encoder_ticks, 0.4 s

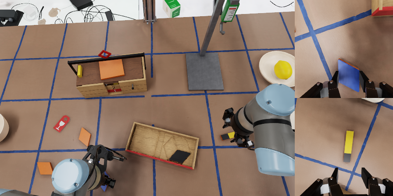R joints 82 -99 140 -131 -90 62, 346 -289 86, -1 0 -100, -95 -32 1, 52. L joints -102 -79 -158 -33 90 6, 201 195 16, -1 0 -100, -32 -95 0, 46. Camera 177 -12 798, 42 4 -91, -2 -100 -5
2975,920,3642,555,1019,2757,52,888,1151,252,1673,3072,2121,46

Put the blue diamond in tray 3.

2924,929,3634,553,1019,2749,52,888,1151,252,1673,3072,2121,6
